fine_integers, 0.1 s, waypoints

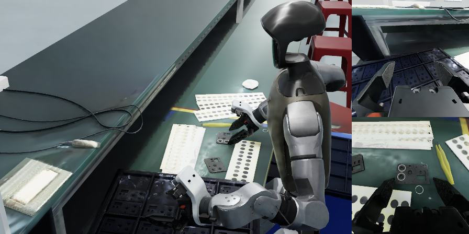R 141 -244 14, 72 -3 -69, -5 -100 0, 82. L 295 280 152, 88 -36 -31, -37 -93 1, 82. Camera 176 995 764, 10 -87 -49, -99 -12 0
14119,-24434,1356,28706,-686,12322,8205,29453,27964,15156,23245,-4387,16860,8220

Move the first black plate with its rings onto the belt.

14055,-24283,851,28821,-606,12281,8220,29453,27954,15170,23237,-4389,16862,8220
